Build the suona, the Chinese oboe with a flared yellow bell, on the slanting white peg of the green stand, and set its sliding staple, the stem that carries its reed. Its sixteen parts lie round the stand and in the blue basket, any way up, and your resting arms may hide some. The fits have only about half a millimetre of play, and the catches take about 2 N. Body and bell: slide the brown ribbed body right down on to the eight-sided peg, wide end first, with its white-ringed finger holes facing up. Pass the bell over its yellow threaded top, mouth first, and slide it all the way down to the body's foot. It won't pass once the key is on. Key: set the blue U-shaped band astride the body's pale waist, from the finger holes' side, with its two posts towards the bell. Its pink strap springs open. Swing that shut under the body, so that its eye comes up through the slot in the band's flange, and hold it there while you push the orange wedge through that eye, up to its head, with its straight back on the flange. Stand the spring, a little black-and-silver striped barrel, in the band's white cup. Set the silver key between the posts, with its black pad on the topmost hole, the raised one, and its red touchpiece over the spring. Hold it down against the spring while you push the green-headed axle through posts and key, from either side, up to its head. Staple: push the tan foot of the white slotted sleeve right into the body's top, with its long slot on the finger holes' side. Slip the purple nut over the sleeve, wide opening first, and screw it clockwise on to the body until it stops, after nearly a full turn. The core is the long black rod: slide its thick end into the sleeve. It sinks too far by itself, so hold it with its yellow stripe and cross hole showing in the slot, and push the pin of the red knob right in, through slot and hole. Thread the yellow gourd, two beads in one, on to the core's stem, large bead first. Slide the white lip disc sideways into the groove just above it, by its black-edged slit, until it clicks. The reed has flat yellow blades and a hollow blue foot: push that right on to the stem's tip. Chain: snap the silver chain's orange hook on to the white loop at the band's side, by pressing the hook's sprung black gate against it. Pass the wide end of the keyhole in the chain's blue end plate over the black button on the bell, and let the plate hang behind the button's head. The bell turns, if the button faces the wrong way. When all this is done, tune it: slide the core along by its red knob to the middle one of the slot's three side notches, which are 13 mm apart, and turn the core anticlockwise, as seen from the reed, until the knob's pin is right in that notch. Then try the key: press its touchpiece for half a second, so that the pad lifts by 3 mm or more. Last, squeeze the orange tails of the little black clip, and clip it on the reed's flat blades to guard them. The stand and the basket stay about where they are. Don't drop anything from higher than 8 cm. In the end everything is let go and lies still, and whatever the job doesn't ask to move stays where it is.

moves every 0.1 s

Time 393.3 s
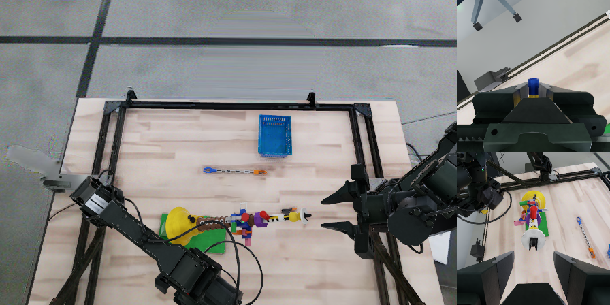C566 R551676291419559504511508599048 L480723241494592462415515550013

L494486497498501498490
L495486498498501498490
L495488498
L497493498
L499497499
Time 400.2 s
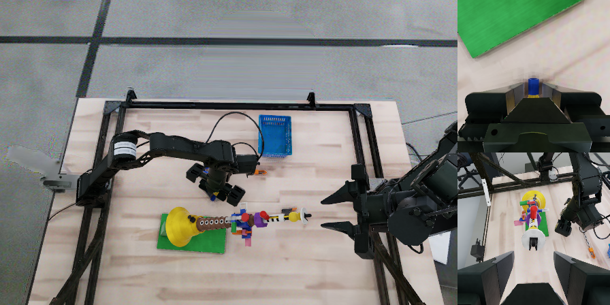C566 R551676291419559504511508599048 L489762324488597477414502551023

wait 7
R497495498496500500500 L500495501
R494491496491501501500 L501489503
R493488495489501502500 L503484504
R494490496491500502500 L501486503
R494490496491500501500 L501488503
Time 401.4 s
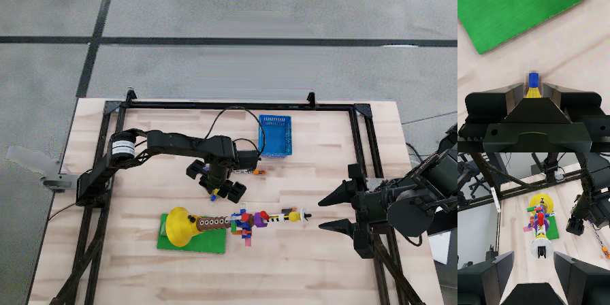C566 R548672289418558497512522597048 L490757325488596476414502550023

R493488496491500502500 L501489503
R493487496490500502500 L501487503
R493487496490500502500 L501488503
R491490497491500500500 L499490502502502497500
R489492498491500499500 L498493500503503495500
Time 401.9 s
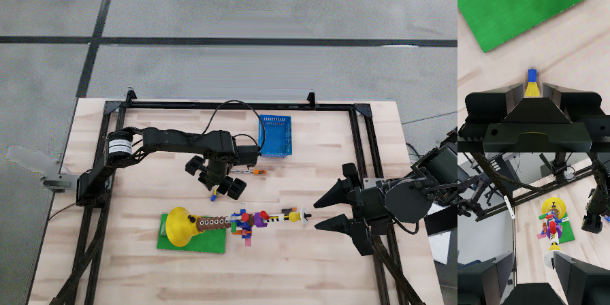C566 R544667288417555489512536592048 L490752326489597477414502551023

R487492498491500499500 L496495500503503495500
R487492497490501499500 L497495500503503495500
R492495498493501499500 L498496500502502496500
R491498500495501498475 L497495500502502496500
R488501501495501497475 L496494499503502495500
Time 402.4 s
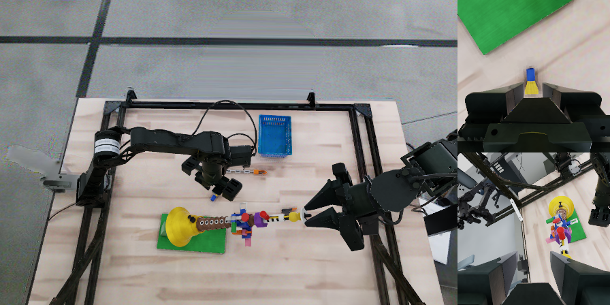C566 R538665288419555483515548586032 L488749326497598482417508555023

R485502501494501496485 L495494499503503495500
R485502501494501496500 L495494500503503495500
R485502502494501496500 L495493499503503494500
R491502502496501497500 L496495500503502496500
R491503503496501497500 L497496500503502496500
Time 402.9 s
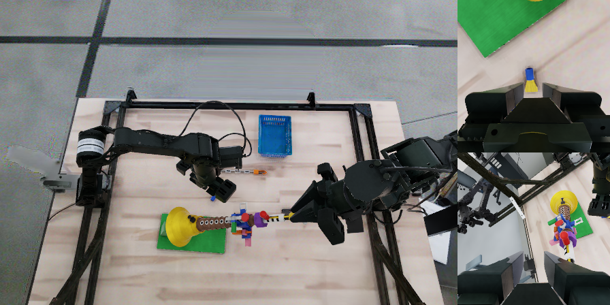C566 R532666289422559479520555581024 L486746326505599487420512559023

R490505503496501496500 L496494500503503495500
R487506504495502495500 L495493500503503495500
R487506504496502495500 L495493499503503495500
R487506504496501495500 L495494499503503495500
R490505504496501495500 L496495500503503495500
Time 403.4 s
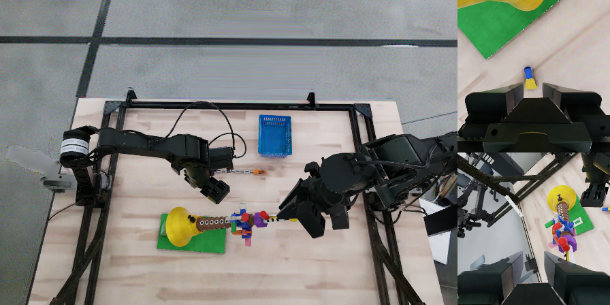C566 R525669291426564477527559576024 L483743325513599491425515564023

R490507504496501495500 L496494500503502495500
R489507505496502496500 L495493500503502495500
R489508505495502495500 L495493499503503495500
R489508505495502495500 L496494500503503495500
R489508506495502495500 L495494499503503495500
